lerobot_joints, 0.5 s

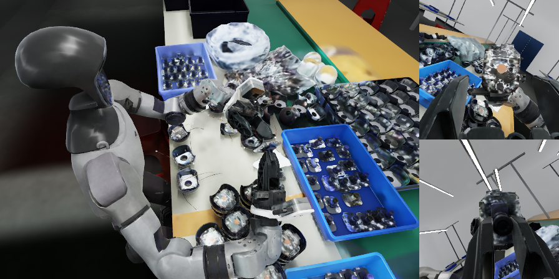R joints -32 -50 -8 24 91 41 70, 309 -187 309, 34 75 57, 87 -1 -50, 15. L joints -69 7 -7 15 -63 53 -26, 317 -127 313, 9 -98 16, -88 0 47, 56. Camera 105 -407 697, 21 61 -77, 94 -33 0
{"right_j1.pos": -31.6, "right_j2.pos": -50.3, "right_j3.pos": -8.4, "right_j4.pos": 24.3, "right_j5.pos": 90.8, "right_j6.pos": 41.0, "right_j7.pos": 70.5, "right_grip.pos": 19, "left_j1.pos": -69.2, "left_j2.pos": 7.0, "left_j3.pos": -7.2, "left_j4.pos": 15.3, "left_j5.pos": -63.1, "left_j6.pos": 53.1, "left_j7.pos": -25.8, "left_grip.pos": 69}

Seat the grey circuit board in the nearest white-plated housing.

{"right_j1.pos": -31.6, "right_j2.pos": -50.3, "right_j3.pos": -8.4, "right_j4.pos": 24.3, "right_j5.pos": 90.8, "right_j6.pos": 41.0, "right_j7.pos": 70.5, "right_grip.pos": 0, "left_j1.pos": -69.5, "left_j2.pos": 6.4, "left_j3.pos": -7.4, "left_j4.pos": 15.0, "left_j5.pos": -63.0, "left_j6.pos": 53.2, "left_j7.pos": -25.7, "left_grip.pos": 70}
